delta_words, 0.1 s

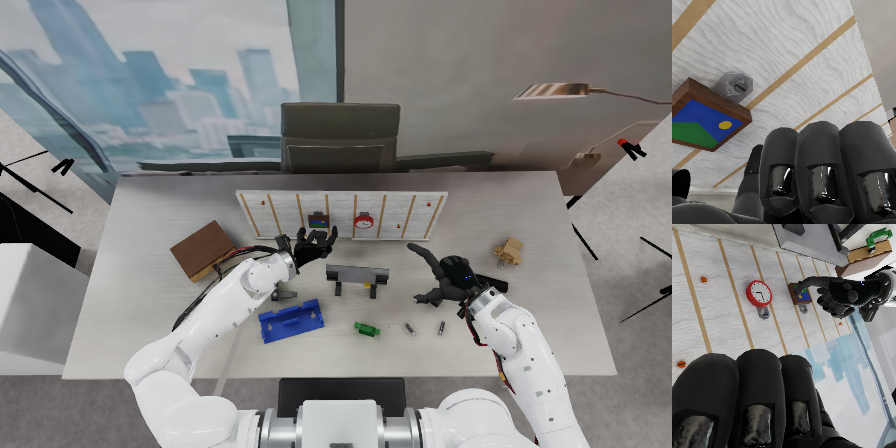R 193 953 341, -85 52 4, 4 15 -99, 97, tips -70 -82 193, -62 -219 197, -19 -118 105, -9 -115 98, 5 -116 88. L -66 1051 535, 3 19 98, 100 0 -3, 71, tips -52 107 204, -37 194 200, -13 122 113, 1 121 103, 13 122 90. Camera 1233, -1 89 45, 100 2 0

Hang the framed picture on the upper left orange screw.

R right 0 tipaway 0 L left 1 down 3 away 4 tipaway 0 open 1
